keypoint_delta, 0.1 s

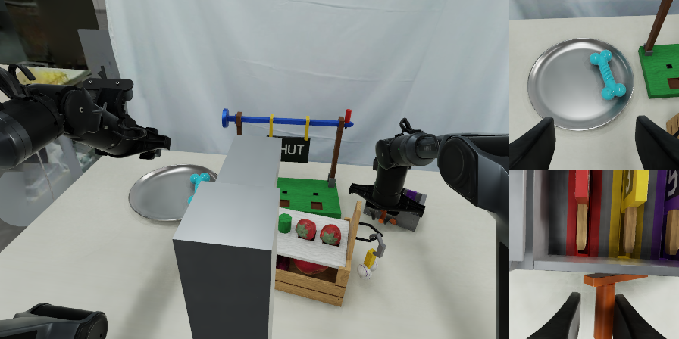R 311 531 582, 14 97 20, 84 -1 -54, 21. L -215 299 519, 11 67 73, 99 1 -16, 57. Camera 566, 0 56 83, 100 0 0

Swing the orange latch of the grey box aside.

R500499501494499506502500502 L500500500504500499496500501
